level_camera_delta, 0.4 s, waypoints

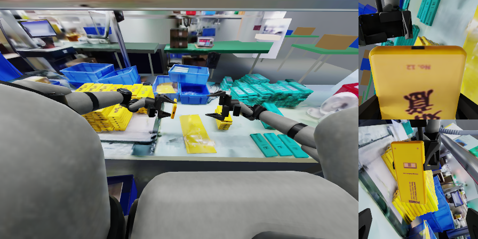R 142 299 389, -100 1 -1, -2 -91 42, 89. L -30 323 390, 97 25 -7, -25 90 -35, 63. Base. Camera 519, 0 71 70, 100 0 0

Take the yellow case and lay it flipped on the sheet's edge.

R482502505499500501499 L539486479493493480459 B500500500
